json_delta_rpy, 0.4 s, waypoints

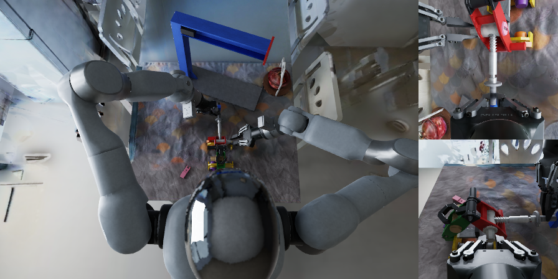R 346 -46 110, -2 69 -72, 100 2 -1, 17. L 467 6 111, 3 -50 -87, -4 87 -50, 13. Camera -8 28 1217, 31 1 -95, 2 -100 -1

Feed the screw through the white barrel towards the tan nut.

{"right": {"position": {"x": -0.2, "y": -0.1, "z": -0.2}, "rotation": {"roll": -0.1, "pitch": 0.0, "yaw": -0.1}, "grip": 0.00}, "left": {"position": {"x": -11.8, "y": -1.3, "z": 0.4}, "rotation": {"roll": 0.0, "pitch": 0.0, "yaw": -0.3}, "grip": 0.00}}
